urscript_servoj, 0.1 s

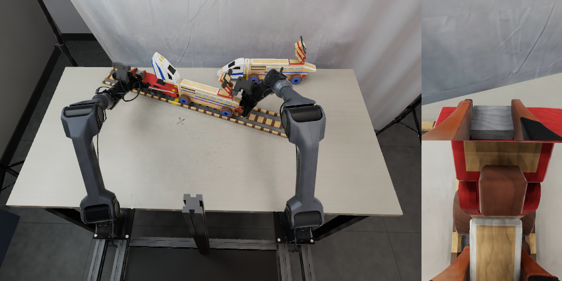R joints 0 130 -94 36 53 -84, 466 -134 56, 16 47 -87, 95 -32 0, 31. L joints 7 136 -84 48 -39 -33, 612 298 95, 91 -32 -26, -33 -94 -1, 34. Camera -192 -49 903, 50 3 -86, 3 -100 -2
servoj([0.0067, 2.2637, -1.6370, 0.6347, 0.9164, -1.4679]) # right
rq_move(175) # right
servoj([0.1294, 2.3658, -1.4637, 0.8432, -0.6855, -0.5733]) # left
rq_move(169) # left

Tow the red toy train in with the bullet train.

servoj([-0.0088, 2.2598, -1.6217, 0.6299, 0.9160, -1.4858]) # right
rq_move(211) # right
servoj([0.1438, 2.3732, -1.4721, 0.8416, -0.6814, -0.5741]) # left
rq_move(202) # left
